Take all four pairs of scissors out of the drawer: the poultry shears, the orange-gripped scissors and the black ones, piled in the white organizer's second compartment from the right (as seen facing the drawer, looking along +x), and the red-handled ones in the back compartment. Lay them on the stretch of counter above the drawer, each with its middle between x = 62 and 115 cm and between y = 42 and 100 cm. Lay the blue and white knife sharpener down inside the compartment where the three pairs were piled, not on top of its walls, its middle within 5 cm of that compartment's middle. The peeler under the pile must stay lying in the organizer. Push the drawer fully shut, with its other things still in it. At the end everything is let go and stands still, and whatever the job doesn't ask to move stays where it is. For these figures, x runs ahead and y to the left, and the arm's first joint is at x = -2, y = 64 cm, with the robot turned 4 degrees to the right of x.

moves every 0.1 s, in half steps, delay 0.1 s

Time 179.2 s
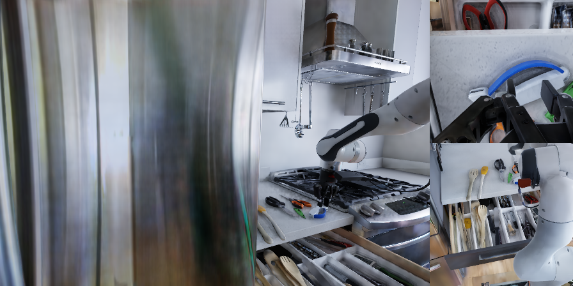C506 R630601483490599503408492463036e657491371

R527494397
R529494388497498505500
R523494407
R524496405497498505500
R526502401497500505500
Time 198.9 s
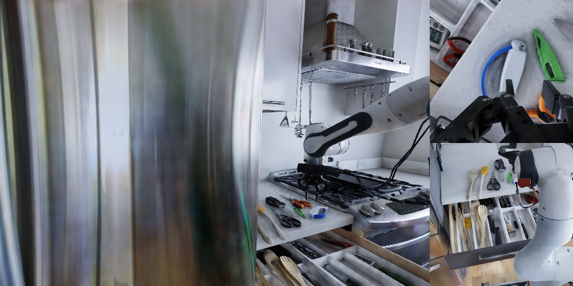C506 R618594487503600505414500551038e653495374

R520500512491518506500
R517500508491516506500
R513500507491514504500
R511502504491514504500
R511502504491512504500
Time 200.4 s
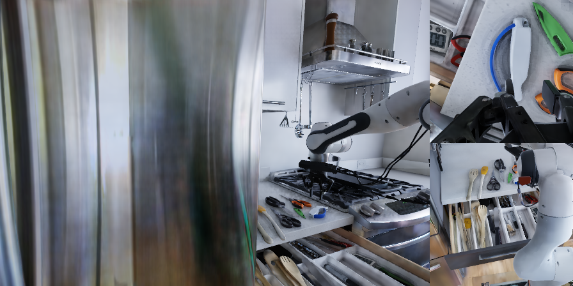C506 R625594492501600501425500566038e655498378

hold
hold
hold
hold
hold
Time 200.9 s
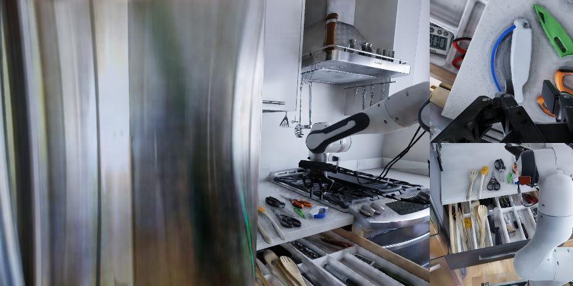C506 R625594492500600500425500566038e655498379

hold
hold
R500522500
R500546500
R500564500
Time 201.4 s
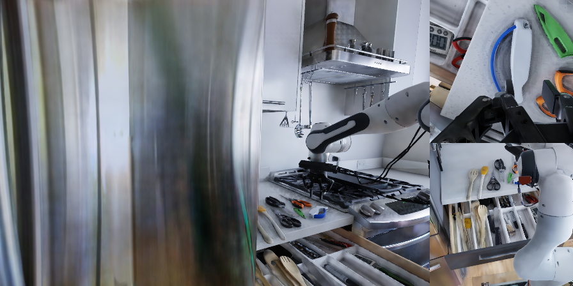C506 R625595492500600499424501565038e655499379

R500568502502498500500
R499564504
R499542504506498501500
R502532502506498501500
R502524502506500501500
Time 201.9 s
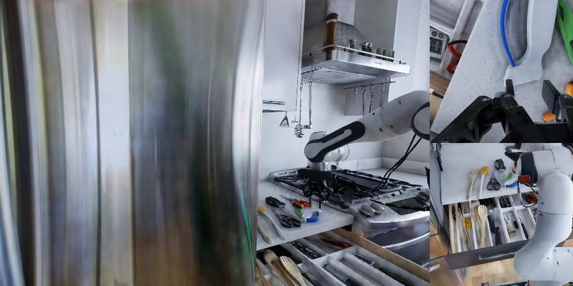C506 R625605492500600497424502565038e654502383

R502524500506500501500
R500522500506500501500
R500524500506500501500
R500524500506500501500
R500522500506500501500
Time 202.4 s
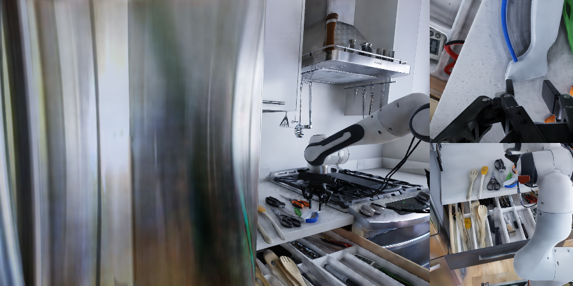C506 R625608492500600497424502565038e654503383

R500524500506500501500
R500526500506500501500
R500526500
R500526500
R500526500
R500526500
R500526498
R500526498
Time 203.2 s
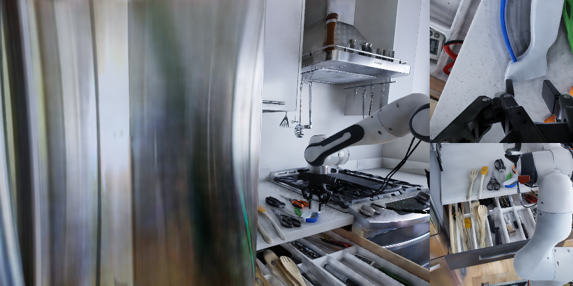C506 R625608492500600498424502564039e654503383

R500526498
R500526498
R500526498
R500526498
R500526498
R500526498
R500526498
R500494498
R498462498
R479448481
R463440470504498501500
R455438460
R459446453502498498500
R467460452
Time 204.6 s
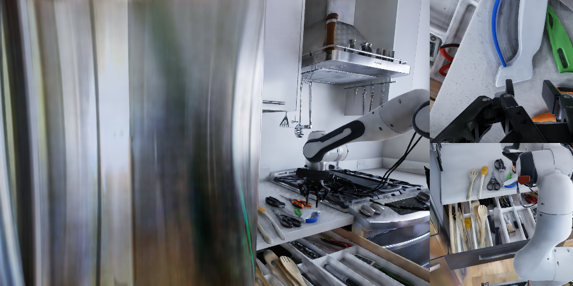C506 R620603491498600500422499563039e653501381

R475470454501502496500
R482478458
R487482463
R490482467
R492482470501504496500
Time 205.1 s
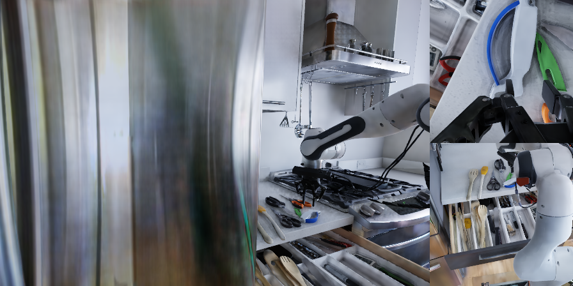C506 R614600486498600499421499561039e652498378

R490480471
R490480471
R493480474
R499480477
R504482480503504496500
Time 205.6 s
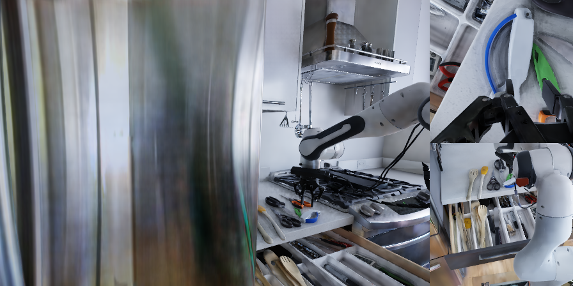C506 R611600484498600499420499560039e651497377

R506482483503504496500
R507484485
R506488491
R505494497
R505500503
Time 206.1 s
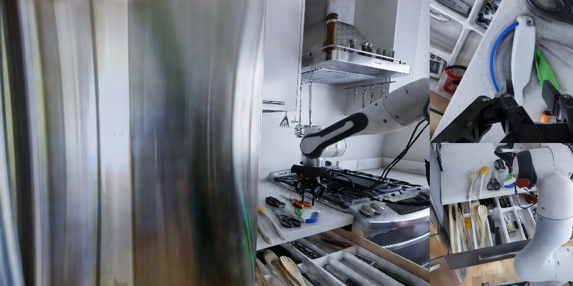C506 R611597481499600499421500562039e652495375

R503504507
R500506508
R498504508
R496504507
R496504507
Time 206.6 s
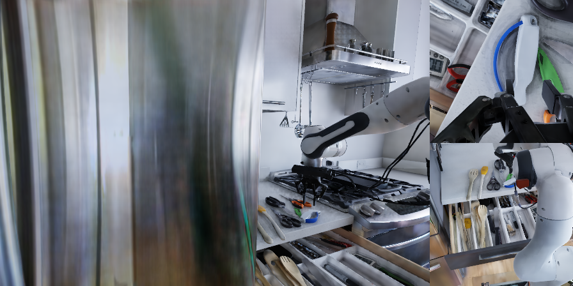C506 R612597481500600500421500562039e652494374

R497504505
R497504505
R499504504
R499504504
R499502504
R499502504
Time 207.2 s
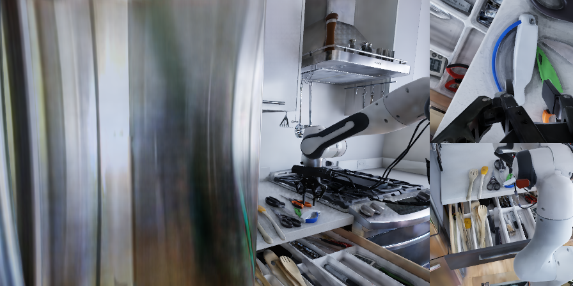C506 R612598482500600500421500562039e651495374

R499500504
R499498504
R499498504
R499498504
R497518504500502500500
R497536504
R497548504500504500500
R498546502
R500540498
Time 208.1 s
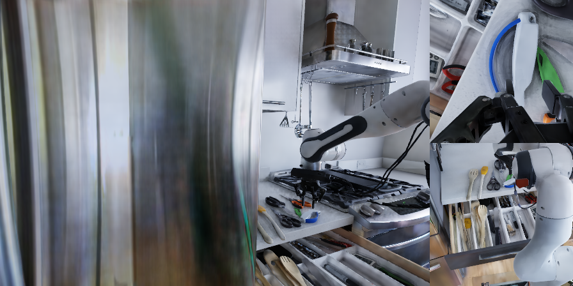C506 R612602482500600500422500562039e651496376

R501532496
R501524494
R501518494
R502518492
R502518492
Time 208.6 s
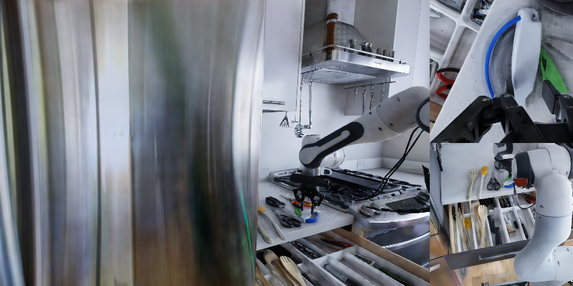C506 R612608483500600500422500562039e650498378

R502518490
R502516490
R502516490
R502510490
R502506488
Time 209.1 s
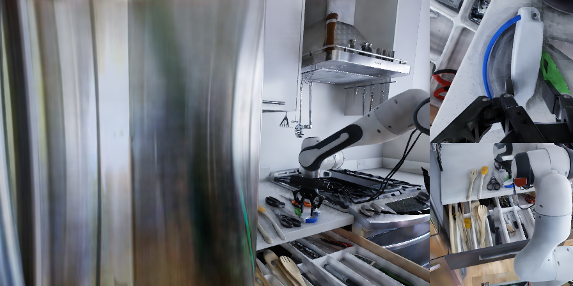C506 R611610483500600500422500562039e650499379

R502504488
R502502488
R502502488
R504502489
R504502489
R504498491
R504498491
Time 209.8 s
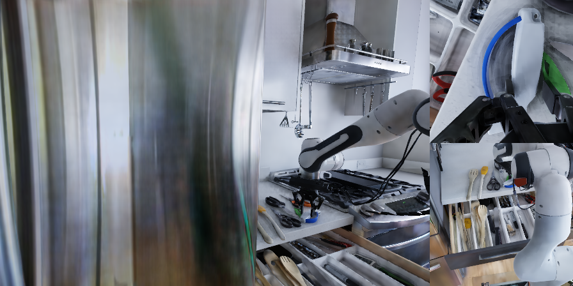C506 R611611483500600500422500563039e650500379

R504498493
R502498492
R501496496
R500494500
R500494502
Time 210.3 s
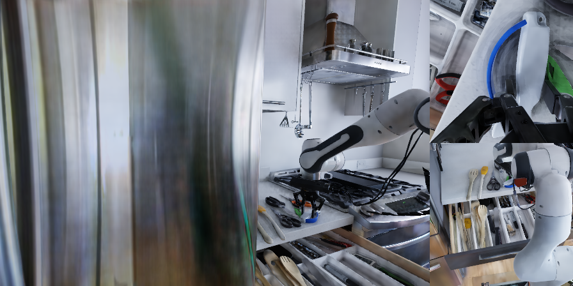C506 R612612482500600500423500563039e650499378

R500496502
hold
hold
hold
hold
R500500502500500500462
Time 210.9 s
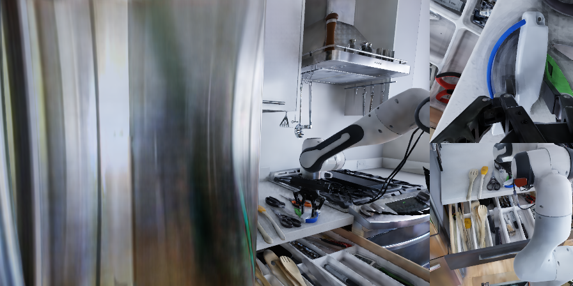C506 R612611482500600500423500563039e650499378

R500500502500500500462
R500500502500500500464
R500500502500500500473
R500500502500500500473
R500500502500500500473
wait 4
R500468498
R503436495
R513420478498490500490
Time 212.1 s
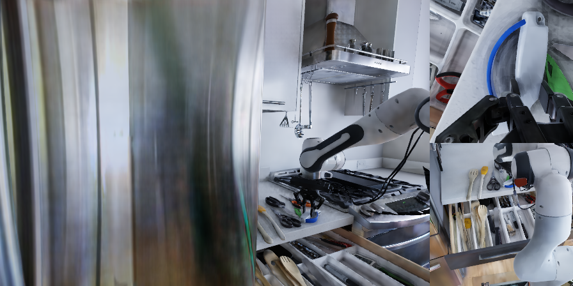C506 R612610482500600501423499563028e650498377

R523414460498480500490
R533438439496464499490
R545464421496454499490
R553488409494446499490
R556500405496444501490
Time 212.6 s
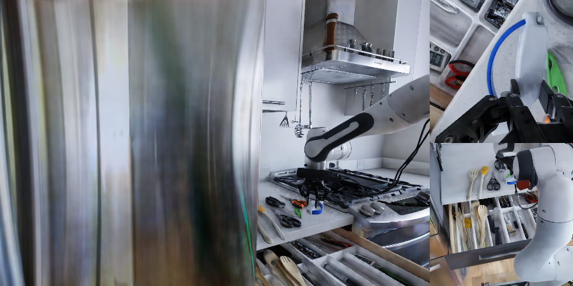C506 R615599477500600501414500551028e653491370

R551502408498442502490
R549500410500442502490
R547498412499442504490
R545496411501440504490
R544498415501440504490
